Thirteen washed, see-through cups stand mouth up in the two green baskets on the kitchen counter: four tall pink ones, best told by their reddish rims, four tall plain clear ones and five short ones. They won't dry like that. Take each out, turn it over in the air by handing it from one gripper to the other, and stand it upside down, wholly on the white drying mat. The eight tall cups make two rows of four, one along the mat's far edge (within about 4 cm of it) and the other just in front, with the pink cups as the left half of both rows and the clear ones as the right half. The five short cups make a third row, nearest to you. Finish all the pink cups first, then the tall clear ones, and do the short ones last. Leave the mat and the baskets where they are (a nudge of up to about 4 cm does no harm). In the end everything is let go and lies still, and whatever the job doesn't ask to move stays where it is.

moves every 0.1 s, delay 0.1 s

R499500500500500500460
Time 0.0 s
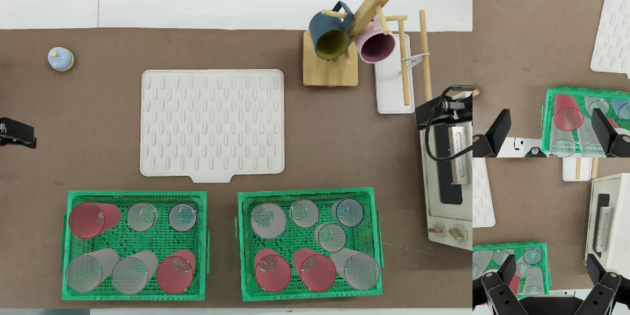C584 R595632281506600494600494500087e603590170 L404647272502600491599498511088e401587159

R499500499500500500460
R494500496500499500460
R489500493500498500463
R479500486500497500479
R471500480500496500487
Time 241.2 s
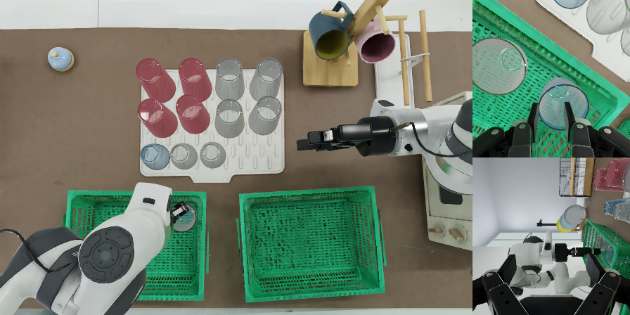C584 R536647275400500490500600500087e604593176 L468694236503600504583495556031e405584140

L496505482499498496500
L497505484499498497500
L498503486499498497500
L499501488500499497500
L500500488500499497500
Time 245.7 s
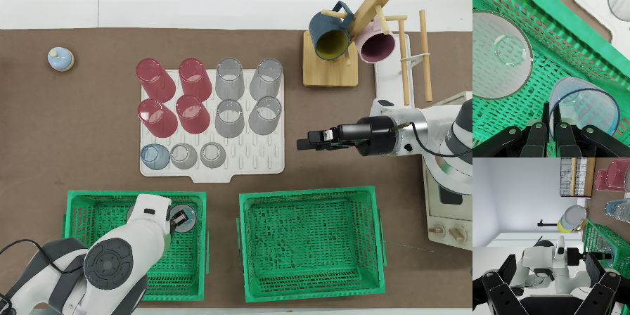C584 R535646275400500490500600500087e604592176 L468704231507600505581492557007e406584139

R494486500 L498454502500500499493
R491486501 L496452501500500497493
R491489502 L496459501
R488491502 L496457504501502493493
R486493502 L499454506503503488493
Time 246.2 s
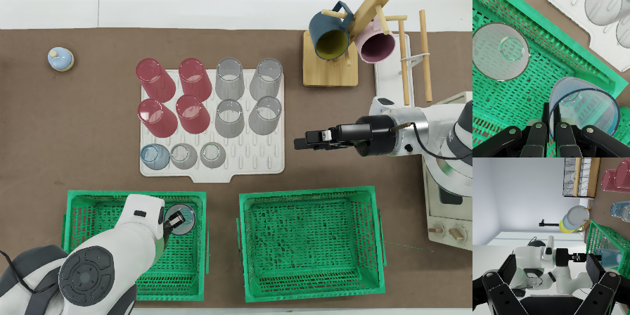C584 R533642275400499490499600502087e603592174 L469689232510599507582488557007e402585132

R486495502 L499461506503504488493
R485496502 L500458508504504486493
R484496502 L503457510505505483493
R485496502 L504462510505504485493
R484496502 L506461515506504483493
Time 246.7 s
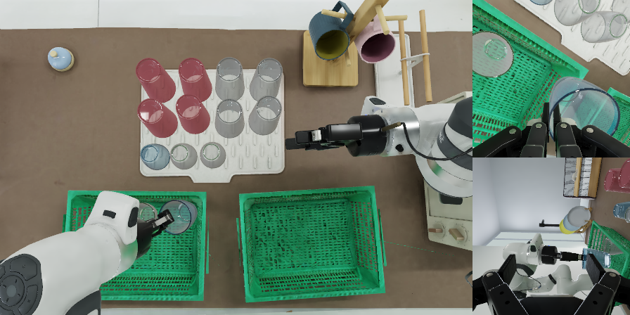C584 R528642275400499490499600502087e602591174 L470675236529595511580470551007e397585125

R483496502 L508460518507505482493
R485496502 L508466516506504484493
R483496502 L508465519506505483493
R481496502 L511463522507506480493
R479496502 L513463527508507477493
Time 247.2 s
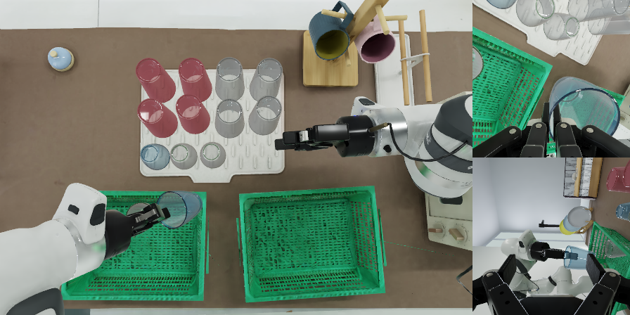C584 R523642274400499490499600502087e601591174 L473662242550585516574448543007e392586124

R478496502 L513466529509507476493
R477496503 L513473530509507476493
R478496503 L515479532509507476493
R478495504 L516486534509507477493
R477495504 L517491537509506477493
